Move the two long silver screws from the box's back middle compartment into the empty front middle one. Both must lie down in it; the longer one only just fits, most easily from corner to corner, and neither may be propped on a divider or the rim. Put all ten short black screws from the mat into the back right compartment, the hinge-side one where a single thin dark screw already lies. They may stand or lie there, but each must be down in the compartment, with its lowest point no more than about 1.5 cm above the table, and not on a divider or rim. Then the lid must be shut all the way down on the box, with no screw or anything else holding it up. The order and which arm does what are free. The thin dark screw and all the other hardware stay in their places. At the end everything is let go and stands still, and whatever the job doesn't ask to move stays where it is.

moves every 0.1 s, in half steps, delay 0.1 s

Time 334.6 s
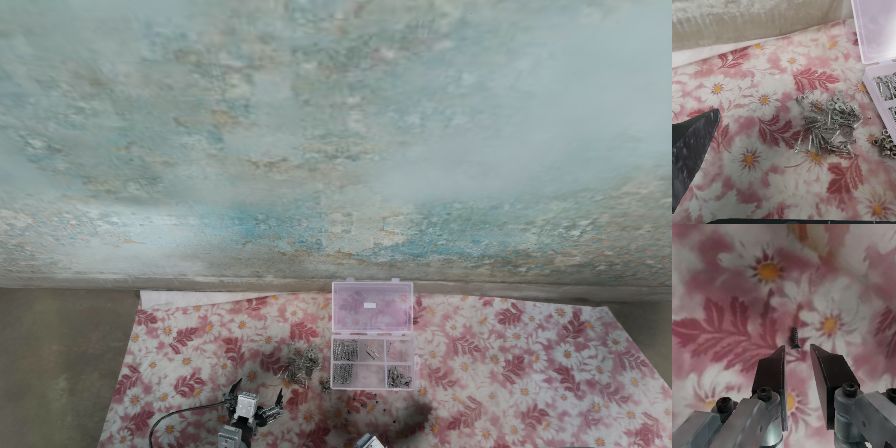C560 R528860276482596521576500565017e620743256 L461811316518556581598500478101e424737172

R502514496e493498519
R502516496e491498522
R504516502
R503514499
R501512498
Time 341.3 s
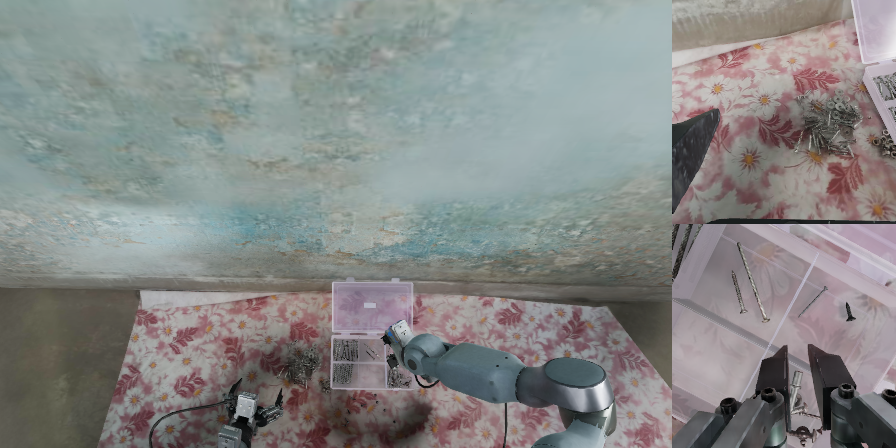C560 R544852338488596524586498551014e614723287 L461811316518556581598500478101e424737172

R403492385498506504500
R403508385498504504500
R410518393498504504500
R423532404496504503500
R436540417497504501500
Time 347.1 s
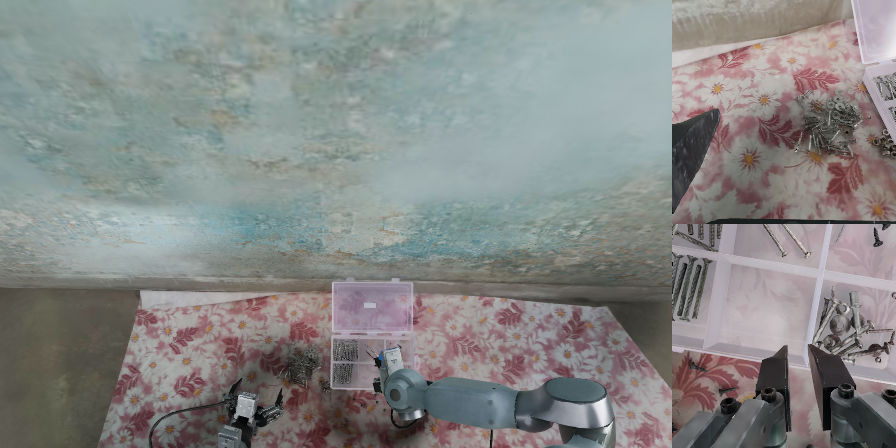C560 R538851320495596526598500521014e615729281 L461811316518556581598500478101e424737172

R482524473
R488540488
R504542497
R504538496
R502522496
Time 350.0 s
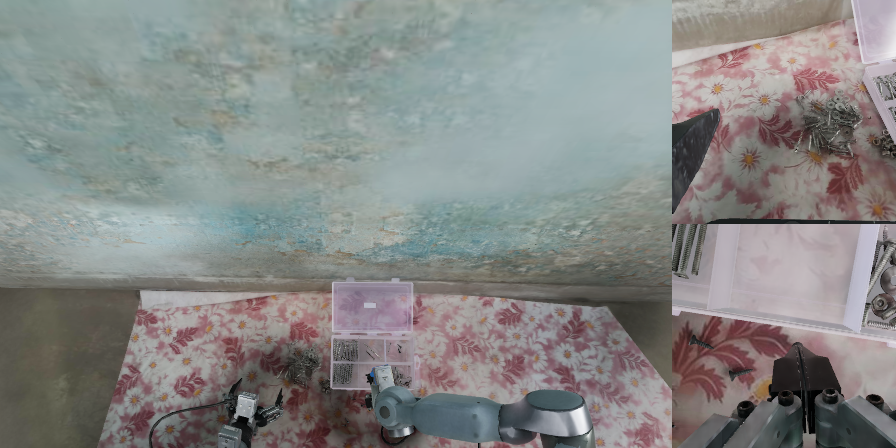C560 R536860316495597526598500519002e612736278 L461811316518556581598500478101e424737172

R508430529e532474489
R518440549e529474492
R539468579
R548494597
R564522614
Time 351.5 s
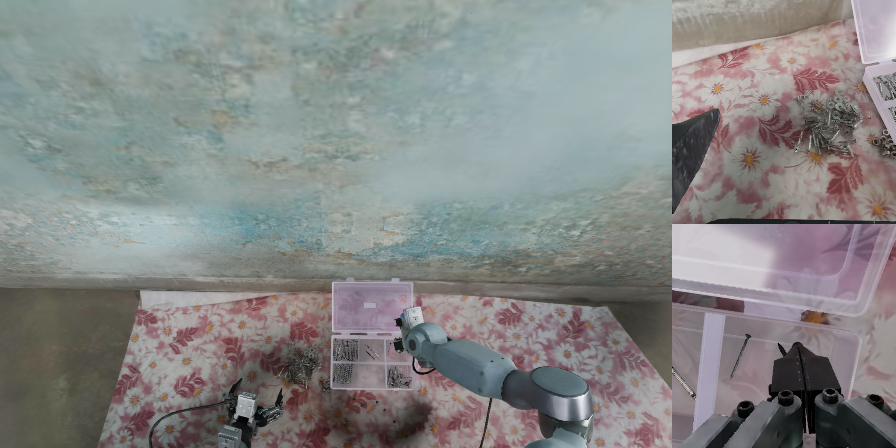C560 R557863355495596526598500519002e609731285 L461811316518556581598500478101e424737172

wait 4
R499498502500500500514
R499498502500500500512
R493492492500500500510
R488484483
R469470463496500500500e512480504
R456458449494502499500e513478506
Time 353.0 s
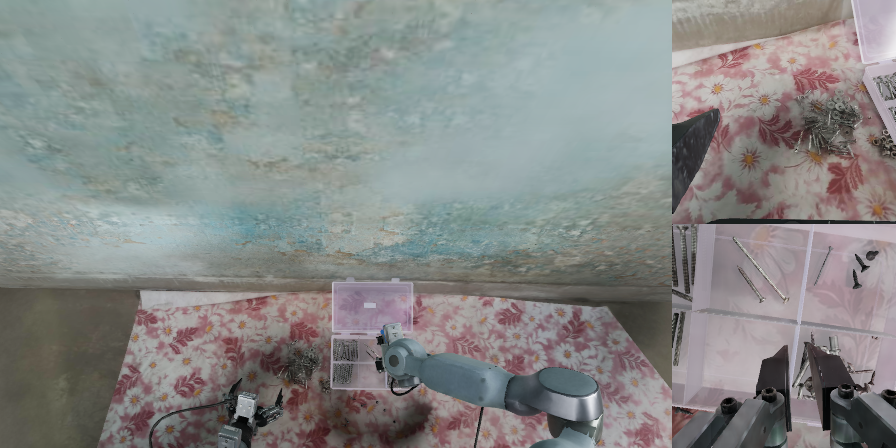C560 R537851328498599516599499517013e609731285 L461811316518556581598500478101e424737172

R410498389487498500500
R417512397489498499500
R424524400491500500500
R439534412491500500500e460556478
R450538424491500500500e461554474
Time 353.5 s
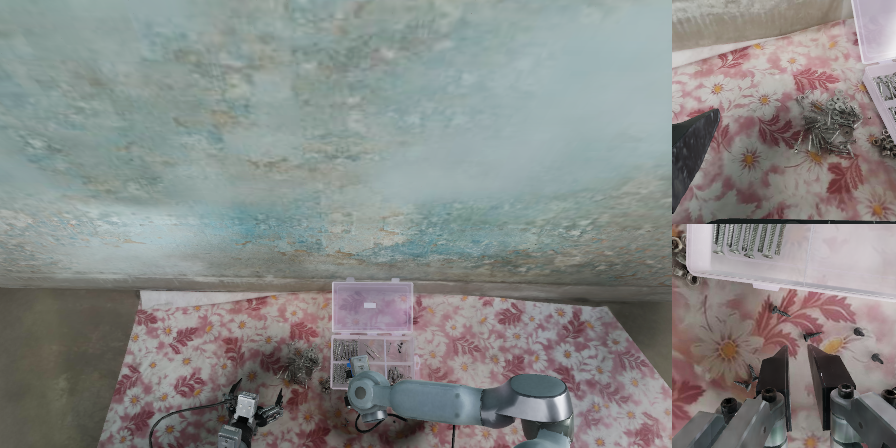C560 R520855306498600509598500518013e602739284 L461811316518556581598500478101e424737172

R467532450494502499500
R479524470
R495512488
R502506492
R504502497
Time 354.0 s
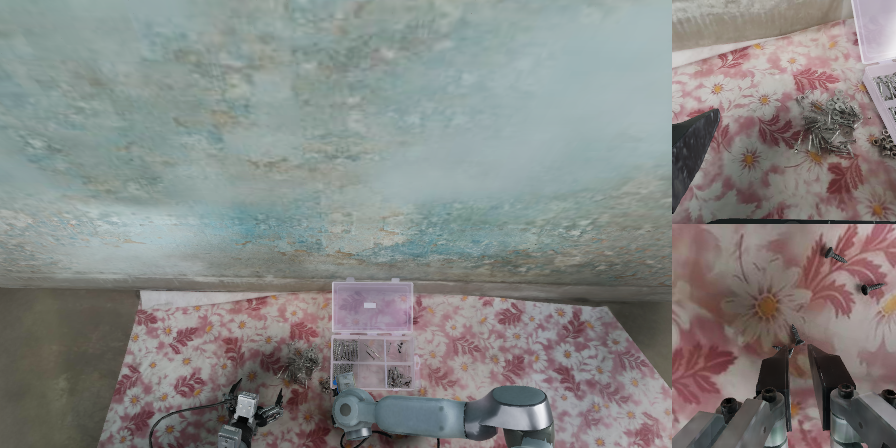C560 R515859300498600507598500518013e596745282 L461811316518556581598500478101e424737172

R504502497
R504502497
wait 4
R500510500498498499500
R500518500
R498522499
R499524497
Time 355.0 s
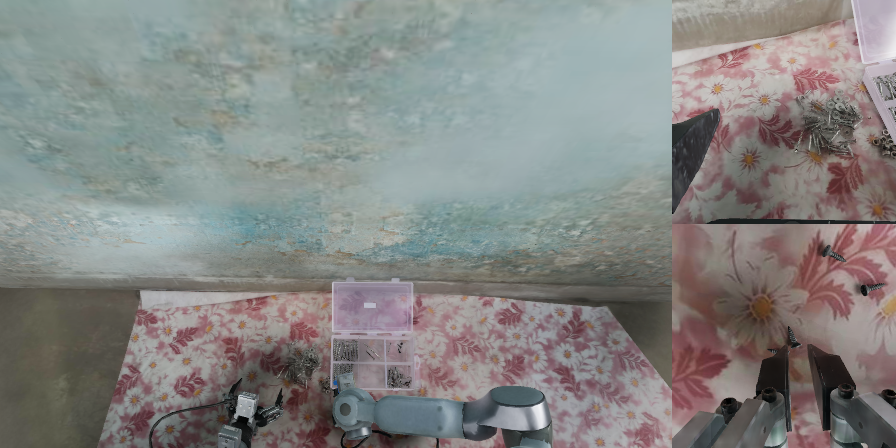C560 R515862300499600506598500518013e596746281 L461811316518556581598500478101e424737172

R499520497
R497516496
R496510498
R496504498
R496502498499498502487
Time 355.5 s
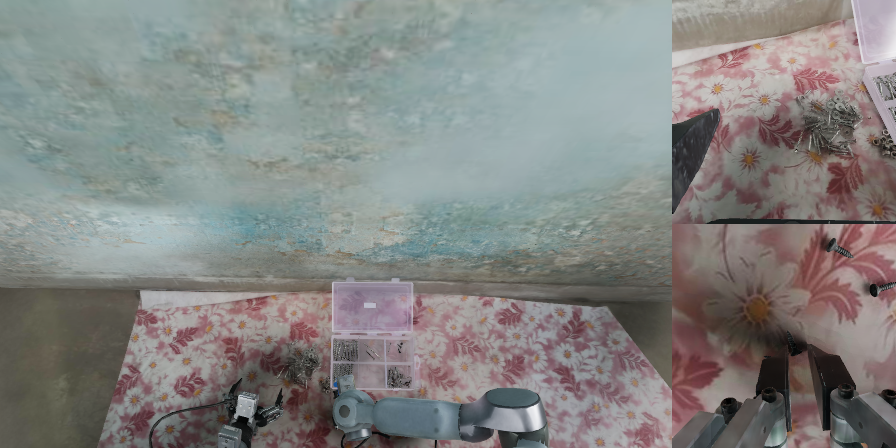C560 R516866299500600506598499518013e594747281 L461811316518556581598500478101e424737172

R496500498499498502487
R498500499500500500493
R499500502500500500495
R499500502500500500495
R497500501500500500495
R497498501
hold
R505486509
R511472519
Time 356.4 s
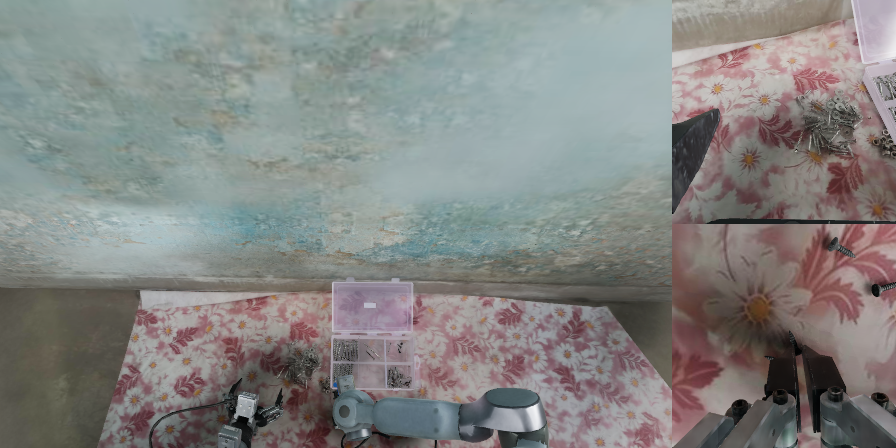C560 R516865299499600505598500518006e596745282 L461811316518556581598500478101e424737172

R525448548502496501495
R535430569501494503495
R550434594502494501495
R555444605502494501495e537448520
R565468617502494501495
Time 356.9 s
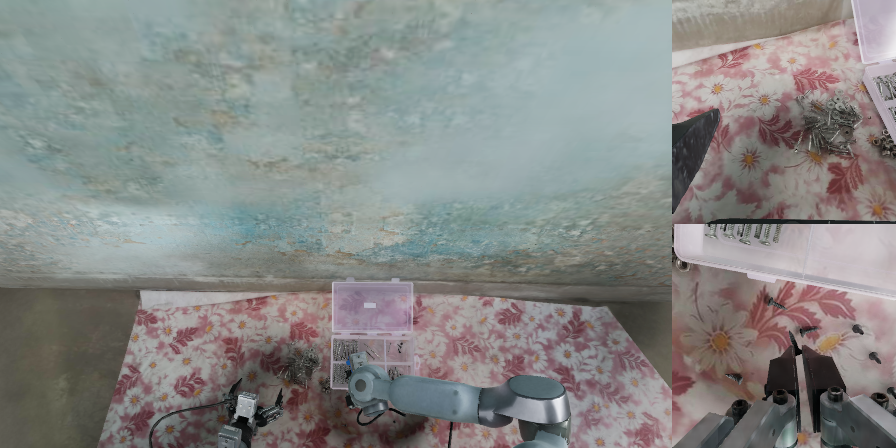C560 R528852318499600505597500525006e603735286 L461811316518556581598500478101e424737172

R573488623502494501495
R577500623503494499495
R577502619503496499495e496452540
R568518605503496499495e481458542
R566530597502494496495
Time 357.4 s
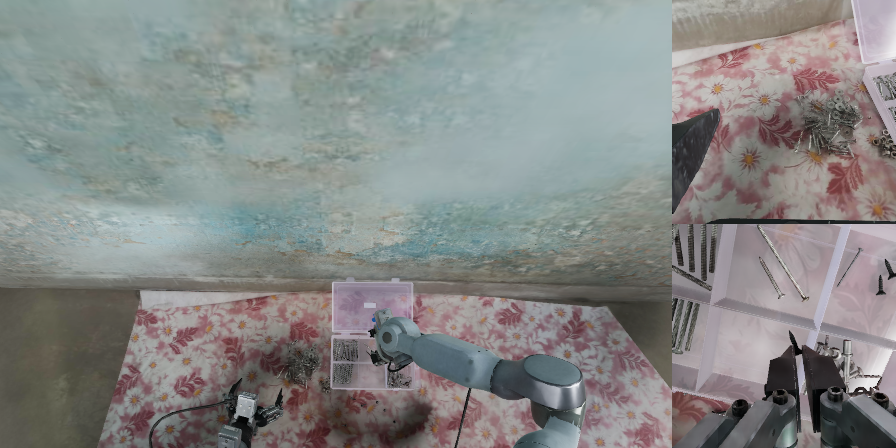C560 R543853343497600506595501530006e604728292 L461811316518556581598500478101e424737172

R551544568
R542546554
R524538528
R512528508501500498495e472490520
R501514498e482486518
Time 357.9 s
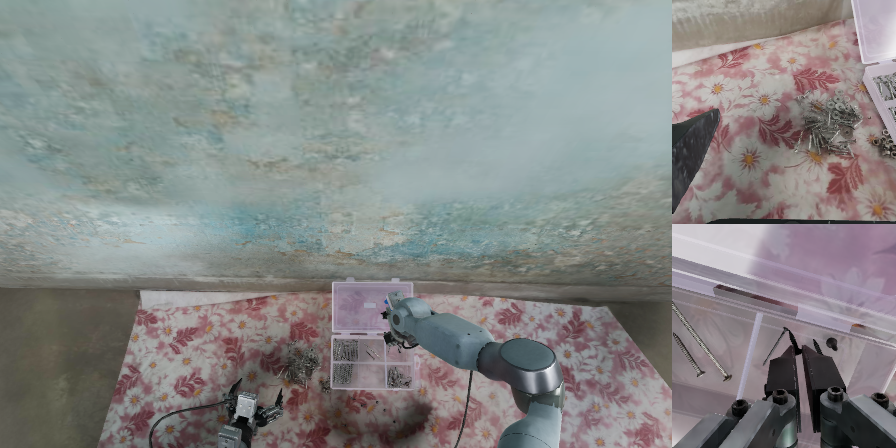C560 R551863353498600505595501530006e596726298 L461811316518556581598500478101e424737172

R503502504
R499496506
R496496503
R496496503
R496498503
R496498503
R496498503
R495498502
R495498502
R497498501
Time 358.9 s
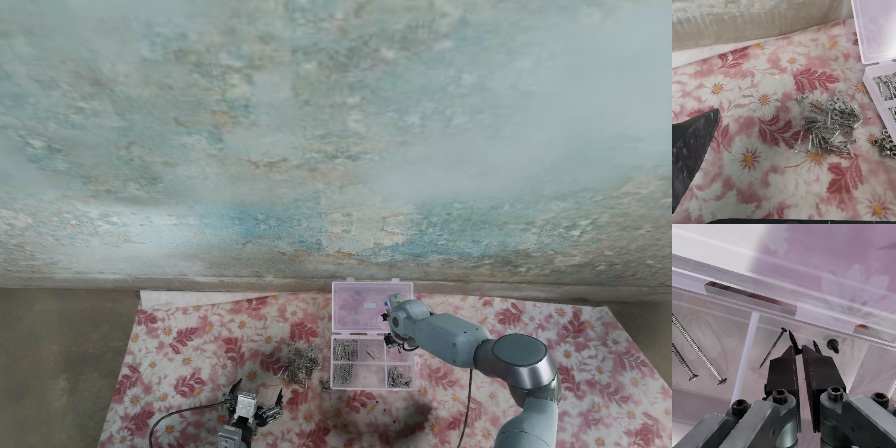C560 R551864353499600506595500531006e595724300 L461811316518556581598500478101e424737172

hold
R497498501
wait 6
R500498500499500502514
R500498500499500502508
R499484484502498501507e511470510
R494472466504496500500e527456509
R489452428509490500500
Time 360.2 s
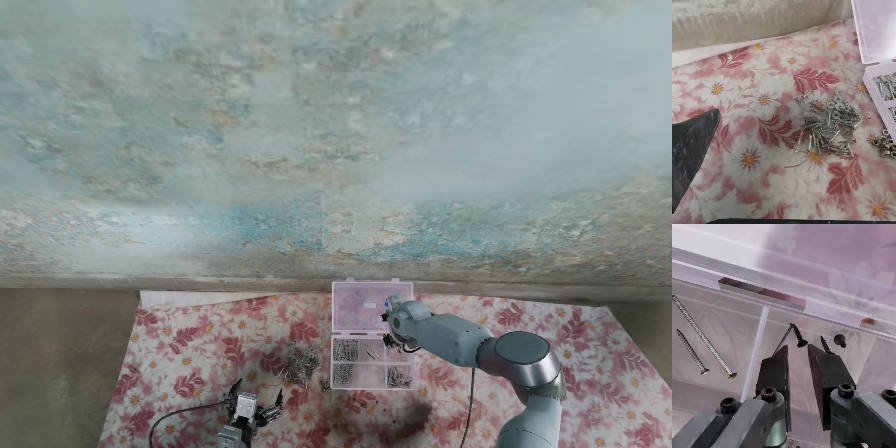C560 R550860351497600508595500532014e599721299 L461811316518556581598500478101e424737172

R477440393511490505500
R465454360512486508500
R458472350513484509500
R460510351509486509500
R467538359507488508500
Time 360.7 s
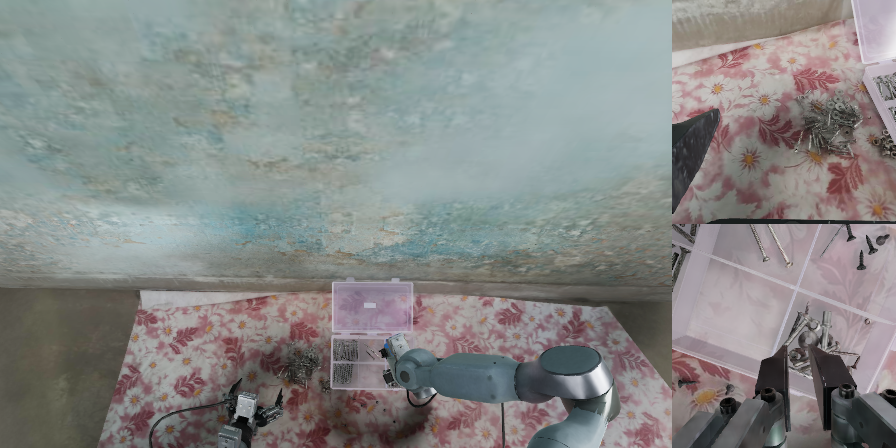C560 R544852323491597521591500541014e614716291 L461811316518556581598500478101e424737172

R480546396504492504500e511552459
R489542423501496503500e506548465
R494522468
R499508488
hold
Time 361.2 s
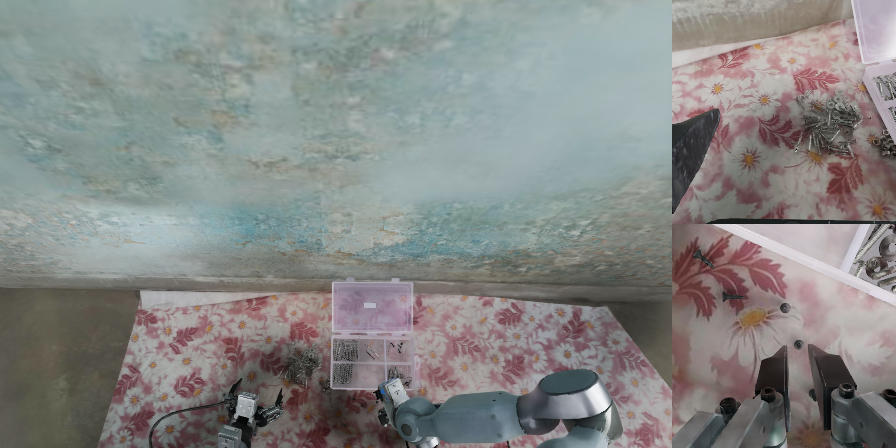C560 R541859307488596523590501544014e616724285 L461811316518556581598500478101e424737172

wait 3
R502510501
R502518501
R501522498
R499522497
R499518497
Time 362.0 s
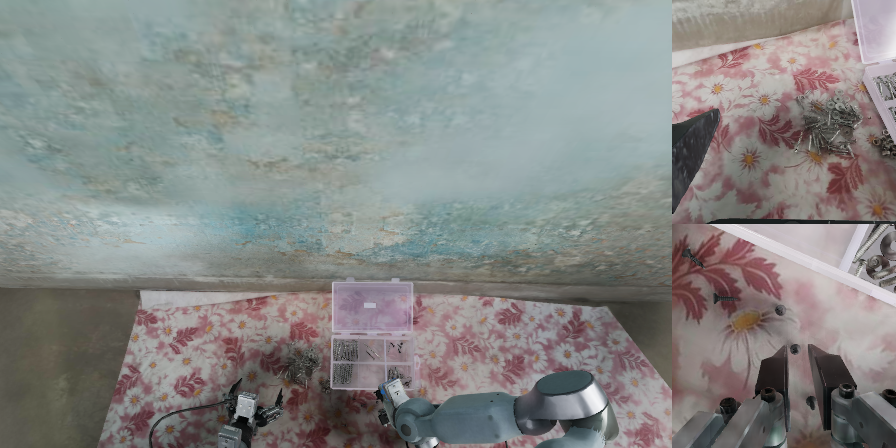C560 R542863308488596524590500544014e615725285 L461811316518556581598500478101e424737172

R499516497
R501510498
R500506496
R499502497500498500486
R497502496500498500486
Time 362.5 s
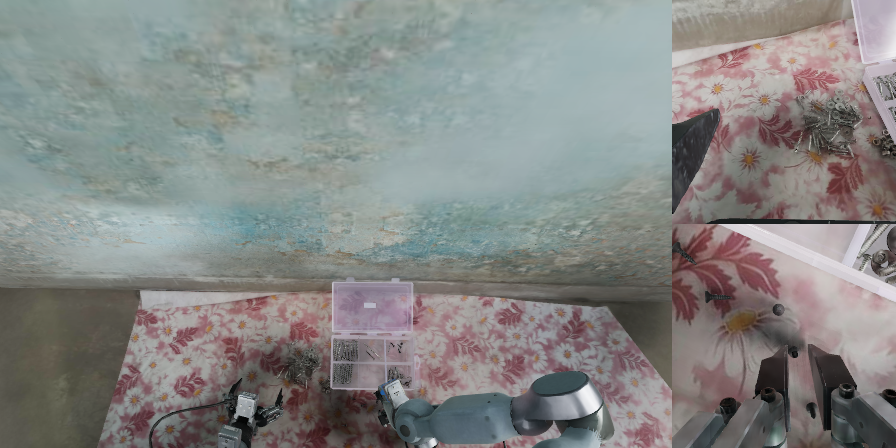C560 R542865308488596524590500544005e614727285 L461811316518556581598500478101e424737172

R499500497500500500493
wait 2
R497500496
R497500496
hold
R498488499
R500476500
R510454529500492500499
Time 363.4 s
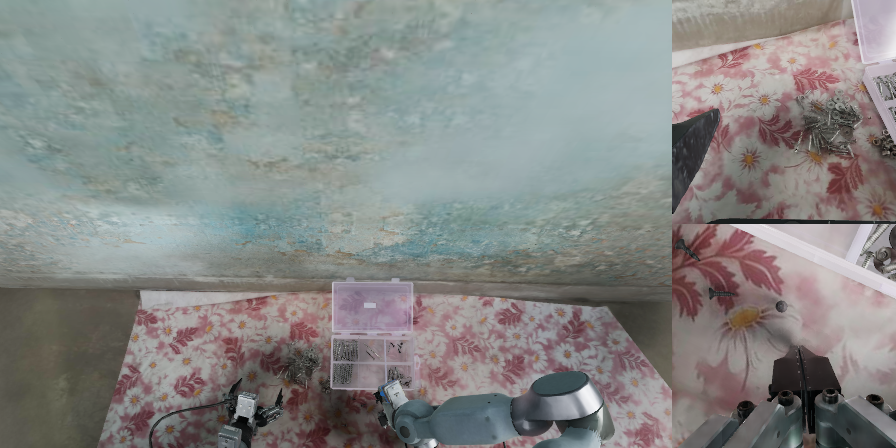C560 R542863307488596524590500544002e615724285 L461811316518556581598500478101e424737172

R517438555500484500499
R527438594503476499499e529442505
R535448609503472499499e520444510
R544474627504472500499
R550494634504470500499
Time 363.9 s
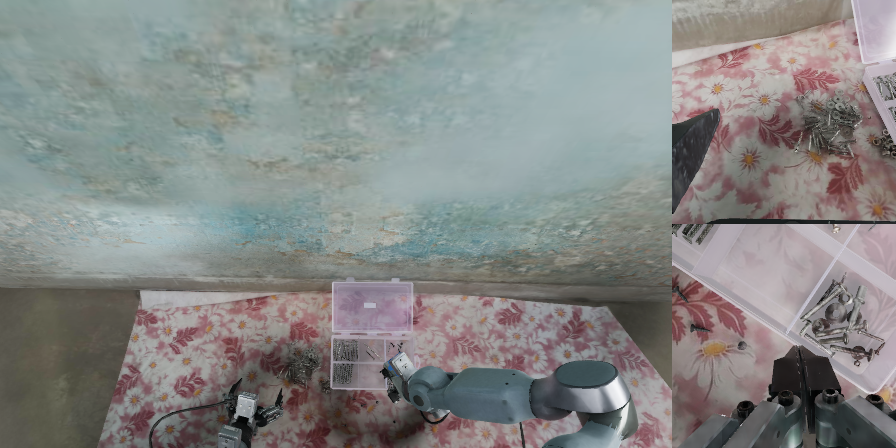C560 R548852330481596519575502566002e617714289 L461811316518556581598500478101e424737172

R552520615502474496499
R550534603502478496499
R534542566501486498499
R529546541502496496499
R514540512
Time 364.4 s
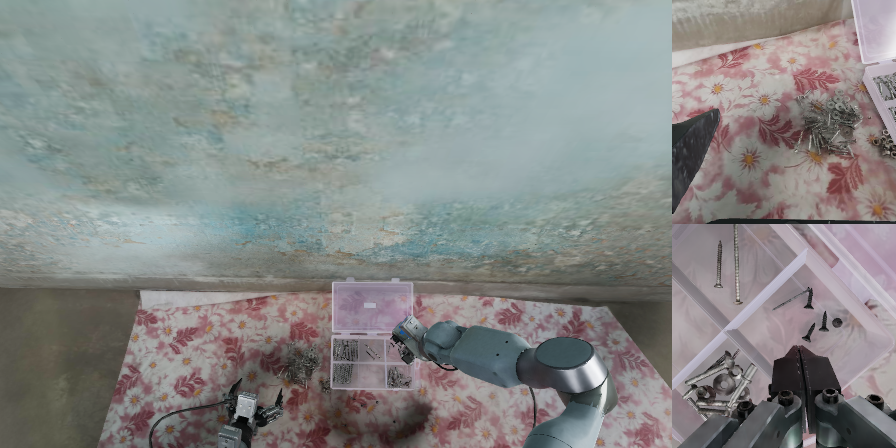C560 R555860347479596518565500576002e610713295 L461811316518556581598500478101e424737172

R506530501
R504514500
R503506499
hold
hold
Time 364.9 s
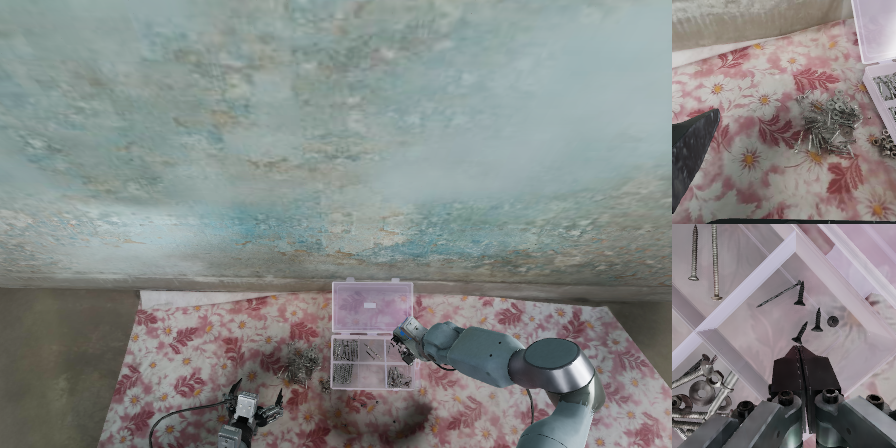C560 R556863347480596518566500576002e608716296 L461811316518556581598500478101e424737172

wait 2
R500500500500498500514
R500500500500498500512
R498486499500500500510
R495474497
R476456481503492504500
R454446466504486506500
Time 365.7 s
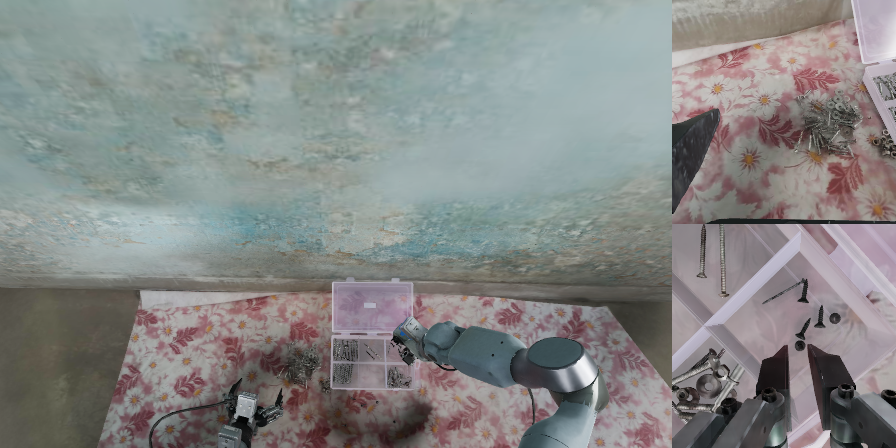C560 R554859346479596518563500577014e609714296 L461811316518556581598500478101e424737172

R427458439505480509500
R409474426505474512500
R400490408505470513500
R400496408505470513500
R403502407503472513500e493530492
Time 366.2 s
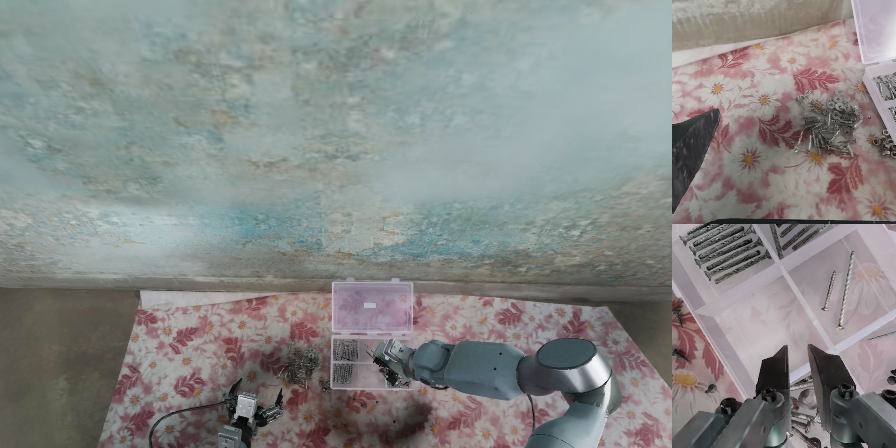C560 R533853329466593517545500590014e611712295 L461811316518556581598500478101e424737172

R410502415504474511500e493534492
R431514437503484508500
R447526454503488508500
R474532476503492504500
R497534492
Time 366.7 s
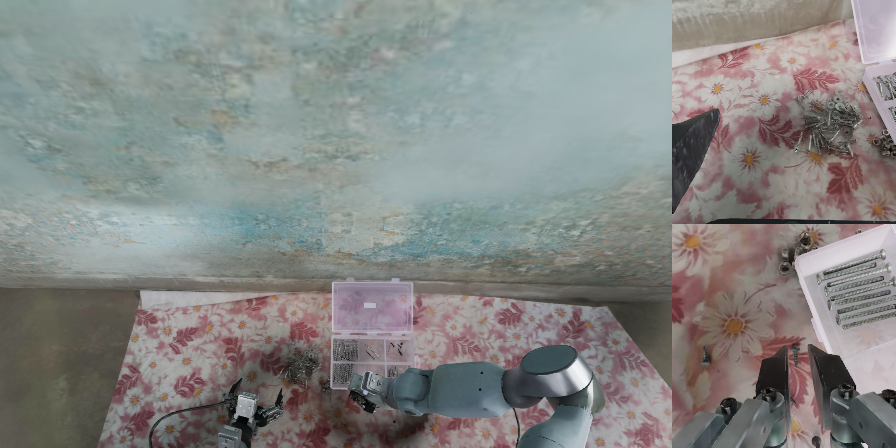C560 R517857314457589513530500595014e608719294 L461811316518556581598500478101e424737172

R503520504
R503508504
hold
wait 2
R499508502
R500516504
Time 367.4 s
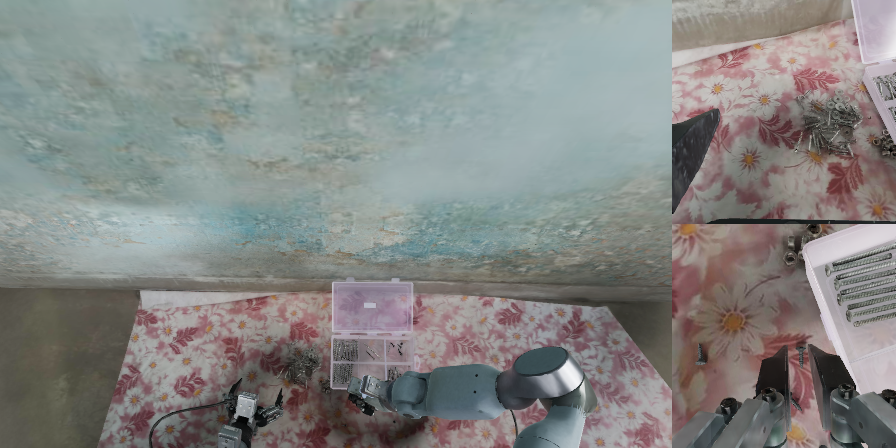C560 R517860314458590514530500595014e605722294 L461811316518556581598500478101e424737172

R500522504
R503524504
R502522501
R502516501
R500510500
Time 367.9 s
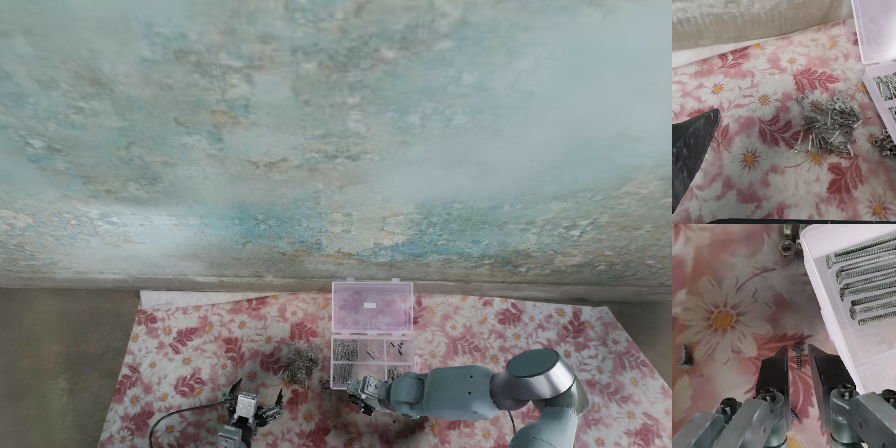C560 R517865315458590514530500595014e603725294 L461811316518556581598500478101e424737172

R500506500
R500502500497500501487
R500500500497500501487
R503498504500500500493
R502498505503500499495
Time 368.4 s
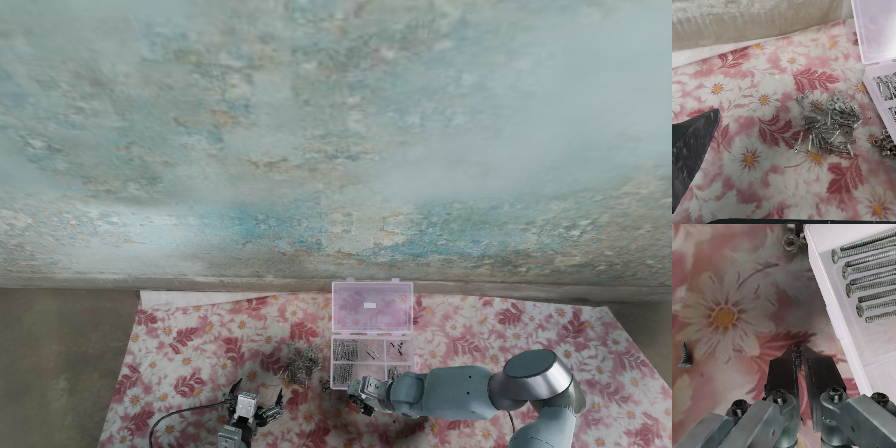C560 R517866314457590512530501596006e603725294 L461811316518556581598500478101e424737172

R500498504503500499495
R499498502500500500495
hold
hold
R501484503
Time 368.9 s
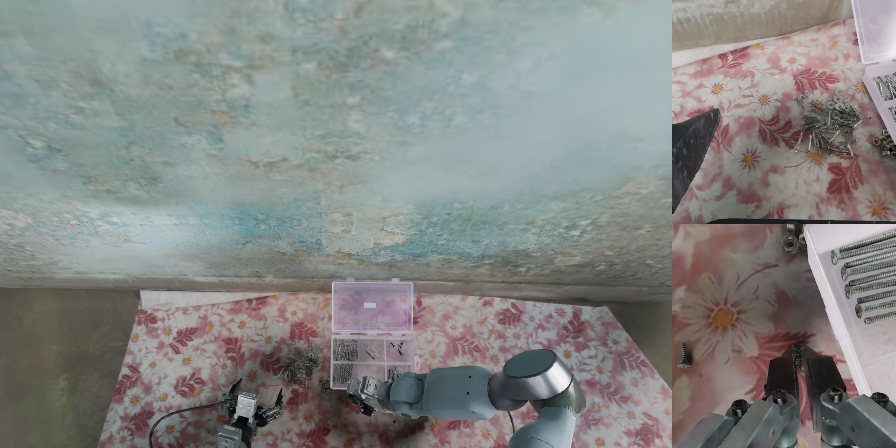C560 R517865314457590513529500596006e604723295 L461811316518556581598500478101e424737172

R501470503
R509446513
R516428521501500498495
R541428547500498496495e543444494
R556436563498494495495e538446494
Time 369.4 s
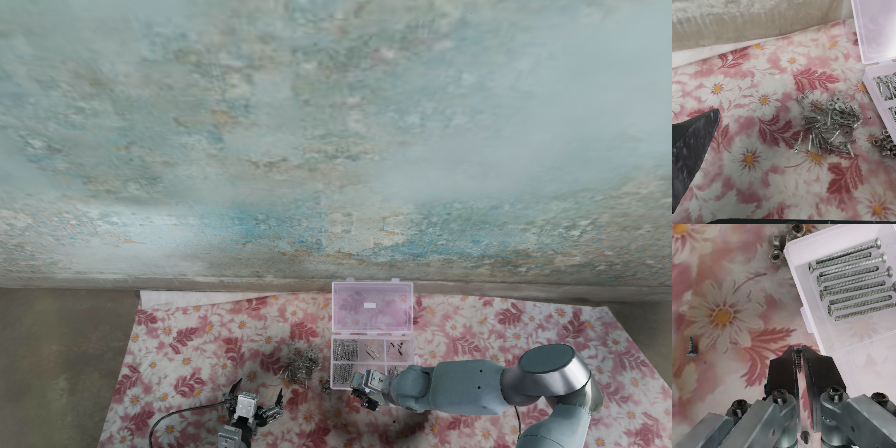C560 R524852319459591510528501596006e608716295 L461811316518556581598500478101e424737172

R582468592500496491495
R591492605501494489495
R601524603500494487495
R598542600500496487495
R579554579501496489495e470536507
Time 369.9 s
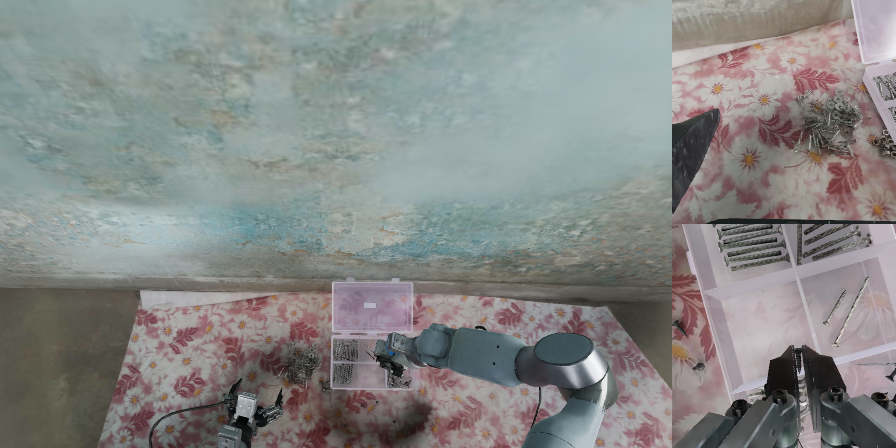C560 R542853340466594507522501598006e609711297 L461811316518556581598500478101e424737172

R563558558500498491495e470548501
R531548527
R513532513
R503516504
R502506501
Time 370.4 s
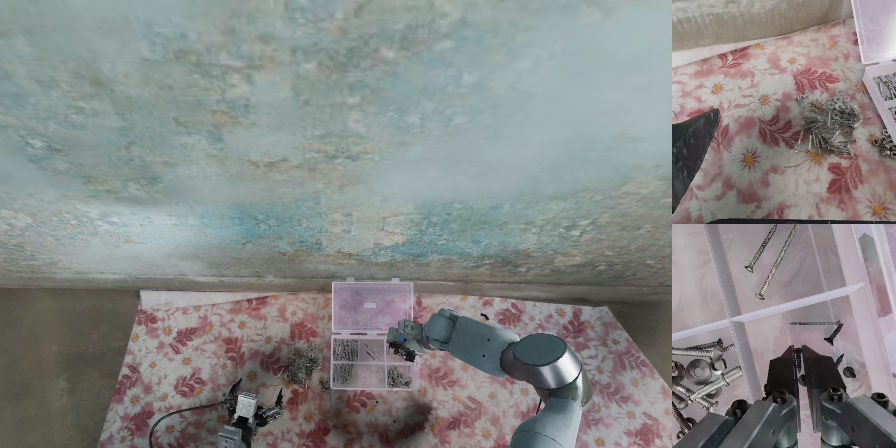C560 R550863347470595506521500598006e603718298 L461811316518556581598500478101e424737172

hold
hold
hold
R498498499500500500514
R500498500500500500508
R498486499500500500506
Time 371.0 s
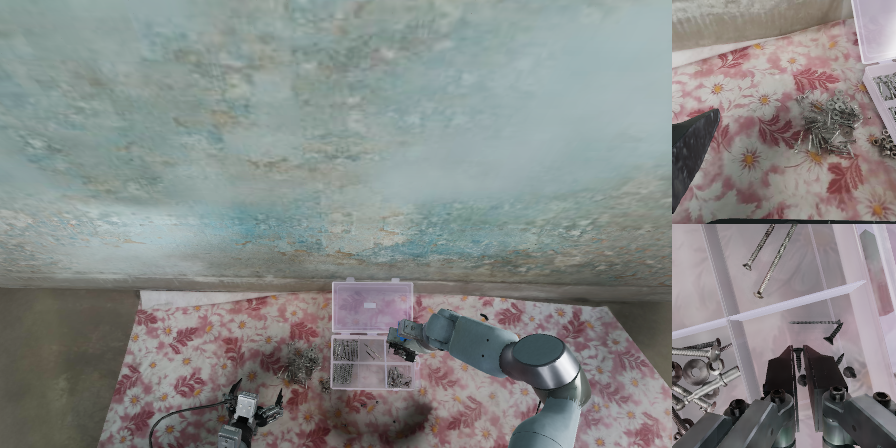C560 R550863347469595506521500598014e604717298 L461811316518556581598500478101e424737172

R499474497
R485454486
R474442471502498501500
R451448445500494500500
R442460427
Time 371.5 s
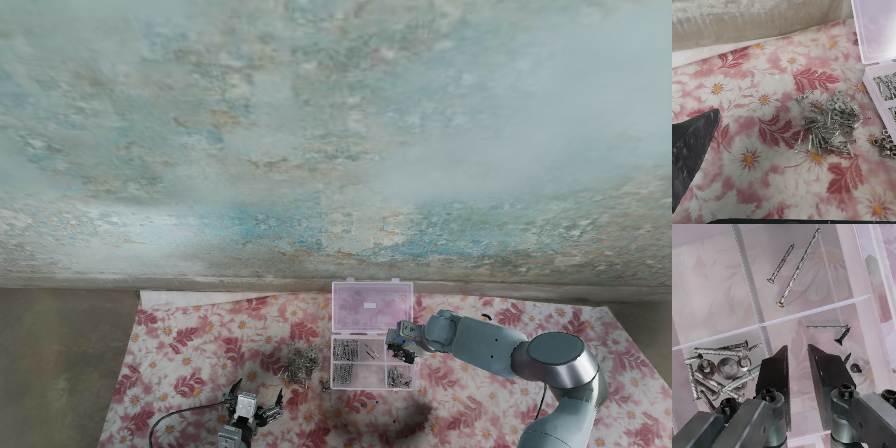C560 R545853340471595507521499598014e609713297 L461811316518556581598500478101e424737172

R426478405497494501500e519502485
R424490397498494499500e512518484
R415502389498494499500
R413506383497492501500
R417516388497492501500
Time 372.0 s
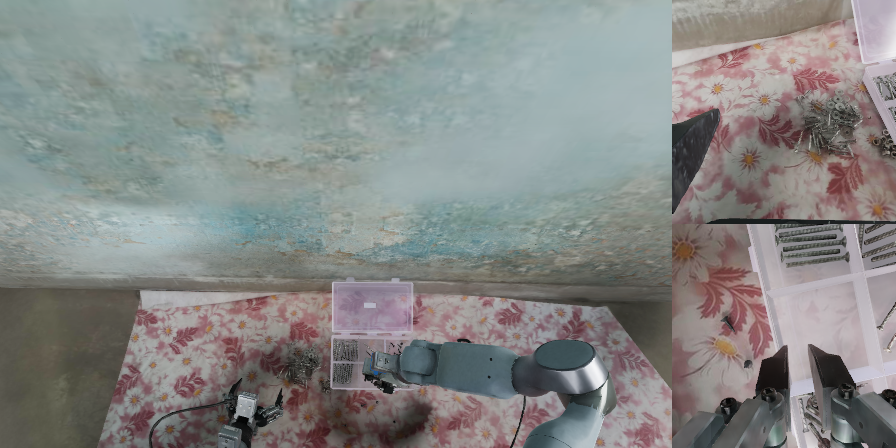C560 R529852318473596505516499599014e609715295 L461811316518556581598500478101e424737172

R424524396498494499500
R435530410
R443530421497496501500e456536512
R463522448e460516518
R480516468
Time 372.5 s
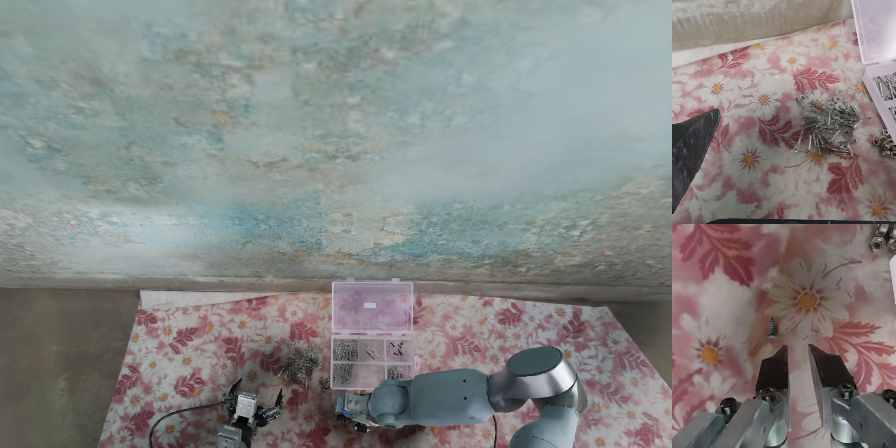C560 R514858298472596503513500599014e603724295 L461811316518556581598500478101e424737172

R495508487
R499504493e490500506
Re492496507
hold
R503500504
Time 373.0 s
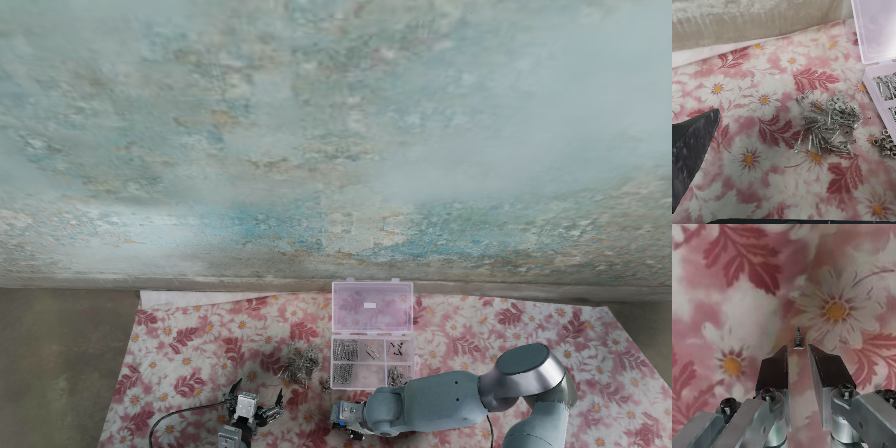C560 R513859296473596503513500599014e599725297 L461811316518556581598500478101e424737172

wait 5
R500508500501502498500
R500516500501506498500
R498524495498506499500
R498526495498506499500e477504511
R499520497e473496518
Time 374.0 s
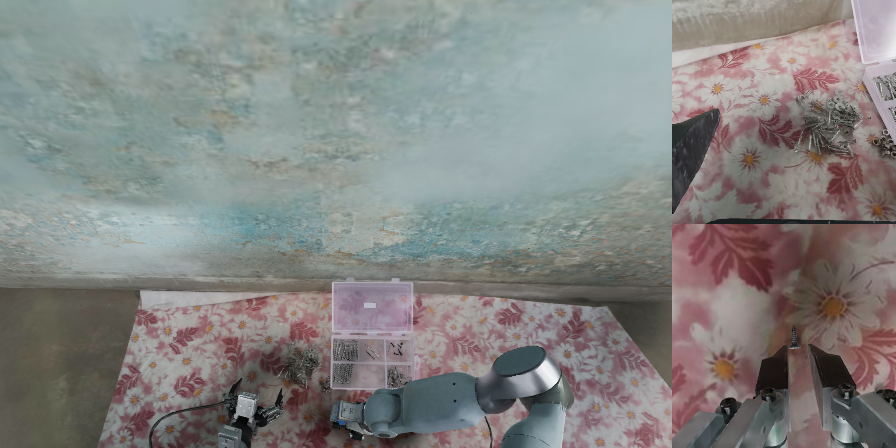C560 R513863296474596504517500598014e598726297 L461811316518556581598500478101e424737172

R504516502
R505510503
R501506498
R501504494499500502486e491494509
R500502496499500502487e491494509
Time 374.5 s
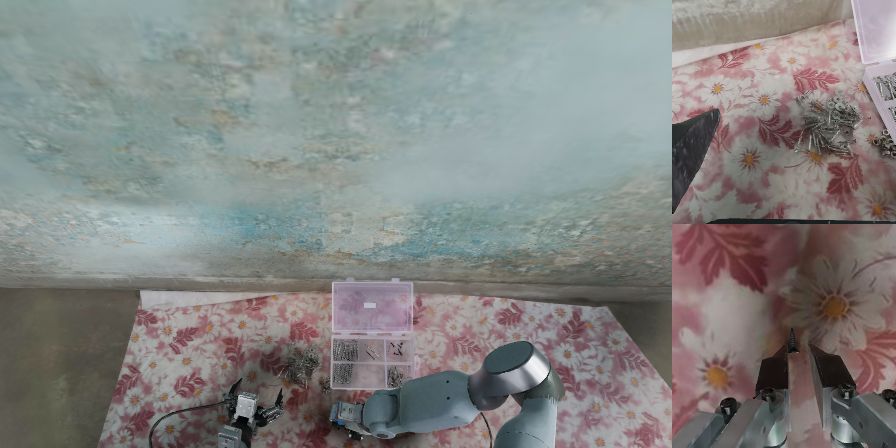C560 R513866296473596505518500598008e594726299 L461811316518556581598500478101e424737172

R504500502501498498493
R500500500500498500495
R499500497500500500495
R503500499500500500495
hold
